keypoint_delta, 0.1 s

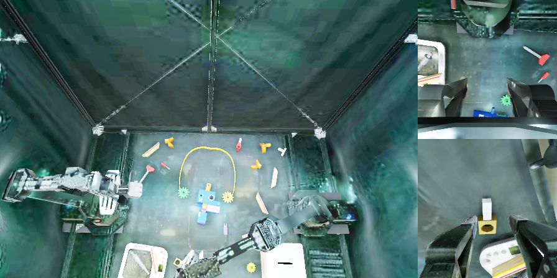R -79 1187 -6, -14 99 5, -47 -2 -88, 35. L -314 958 229, 8 100 1, -1 -1 100, 52. Camera 1231, 2 90 44, 100 -2 0

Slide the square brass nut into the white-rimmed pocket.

R499520501504499498507501507 L500500500
